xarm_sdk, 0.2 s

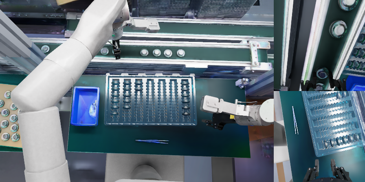R 292 -187 150, 8 46 -88, 98 -18 0, 28. L 543 146 110, -2 5 -100, -96 -26 1, 28. Camera 183 53 961, 23 1 -97, 3 -100 0
right.set_servo_cartesian([291.6, -187.3, 149.8, -179.9, -27.9, 79.9])
right.set_gripper_position(345)
left.set_servo_cartesian([543.4, 145.9, 109.9, 179.7, 3.3, -74.7])
left.set_gripper_position(342)

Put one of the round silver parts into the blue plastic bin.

right.set_servo_cartesian([291.6, -187.2, 149.8, -179.8, -27.9, 79.8])
right.set_gripper_position(364)
left.set_servo_cartesian([543.7, 145.2, 105.9, 180.1, 2.9, -74.7])
left.set_gripper_position(0)
